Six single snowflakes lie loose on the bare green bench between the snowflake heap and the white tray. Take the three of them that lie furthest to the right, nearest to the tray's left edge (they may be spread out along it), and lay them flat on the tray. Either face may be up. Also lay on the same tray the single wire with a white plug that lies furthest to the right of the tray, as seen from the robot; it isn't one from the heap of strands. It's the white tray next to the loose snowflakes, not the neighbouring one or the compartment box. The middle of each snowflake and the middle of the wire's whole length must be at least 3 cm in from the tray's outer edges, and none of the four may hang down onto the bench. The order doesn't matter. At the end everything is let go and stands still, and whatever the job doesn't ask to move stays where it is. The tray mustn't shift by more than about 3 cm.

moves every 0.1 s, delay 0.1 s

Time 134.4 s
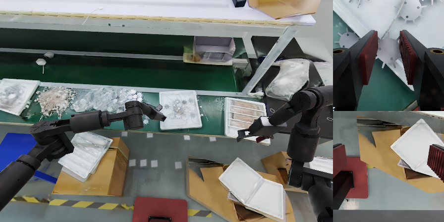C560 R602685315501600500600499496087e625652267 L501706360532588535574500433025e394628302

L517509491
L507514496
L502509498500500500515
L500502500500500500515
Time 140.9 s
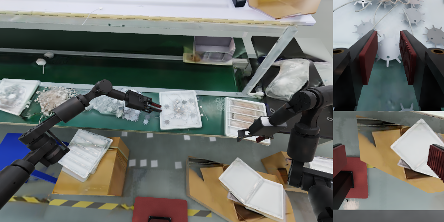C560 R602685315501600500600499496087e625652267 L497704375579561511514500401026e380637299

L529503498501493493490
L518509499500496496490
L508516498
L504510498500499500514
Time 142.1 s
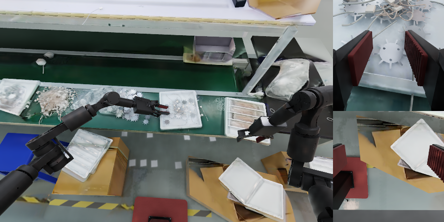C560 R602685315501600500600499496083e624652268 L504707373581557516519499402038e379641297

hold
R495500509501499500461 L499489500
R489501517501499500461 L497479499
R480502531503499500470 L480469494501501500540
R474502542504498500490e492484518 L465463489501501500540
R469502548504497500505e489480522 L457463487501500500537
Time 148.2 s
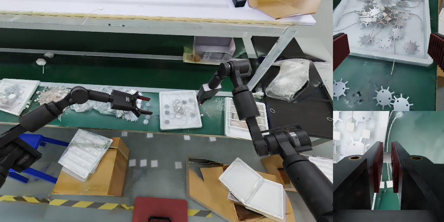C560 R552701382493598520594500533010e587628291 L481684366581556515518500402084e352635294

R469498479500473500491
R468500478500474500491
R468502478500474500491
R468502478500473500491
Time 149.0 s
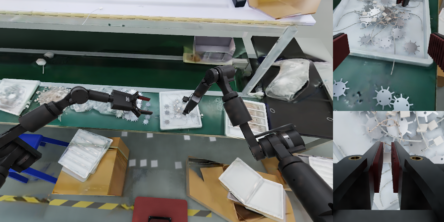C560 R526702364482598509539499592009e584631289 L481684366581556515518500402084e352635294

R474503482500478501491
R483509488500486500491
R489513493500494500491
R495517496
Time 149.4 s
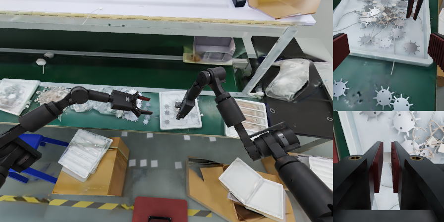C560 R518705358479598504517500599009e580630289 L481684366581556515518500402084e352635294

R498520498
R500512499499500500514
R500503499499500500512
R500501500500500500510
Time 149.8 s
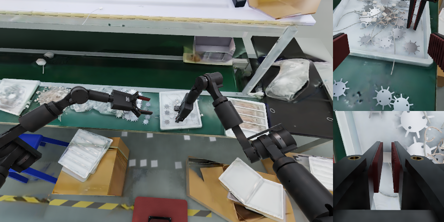C560 R518711357480598502517501599018e580632288 L481684366581556515518500402084e352635294

hold
hold
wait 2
R500491500
R500483500
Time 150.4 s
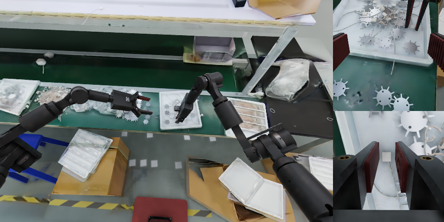C560 R517709357480598503516500599019e580631289 L481684366581556515518500402084e352635294

R503469500500500500540
R505458500500500500540
R507454501501500500540
R508454500501500500536
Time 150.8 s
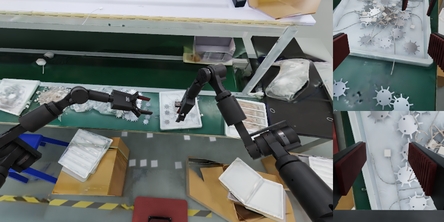C560 R519695357480598503515500599061e581627291 L481684366581556515518500402084e352635294

R506465500500500500524
R504475501500500500513
R502487501
R501496501
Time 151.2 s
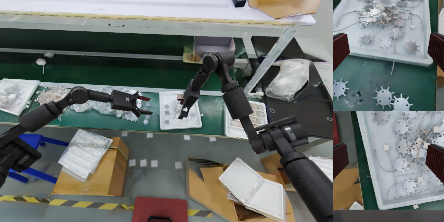C560 R521683357480598504515499599084e582622293 L481684366581556515518500402084e352635294

hold
hold
hold
hold
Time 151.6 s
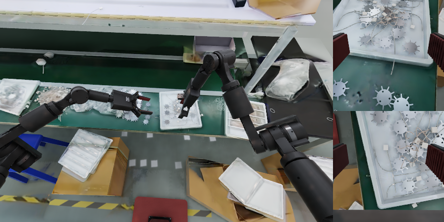C560 R521683357480598504515499599084e582622293 L481684366581556515518500402084e352635294

hold
hold
hold
hold
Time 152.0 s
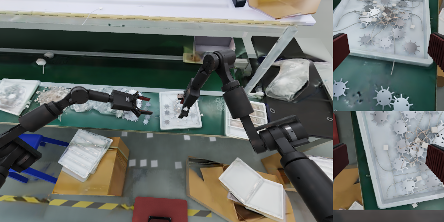C560 R521683357480598504515499599084e582622293 L481684366581556515518500402084e352635294

hold
hold
hold
hold
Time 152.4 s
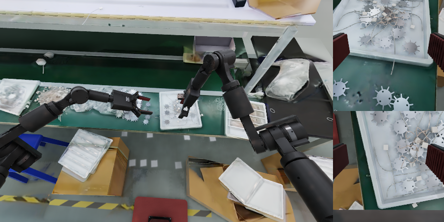C560 R521683357480598504515500599084e582622293 L481684366581556515518500402084e352635294

done
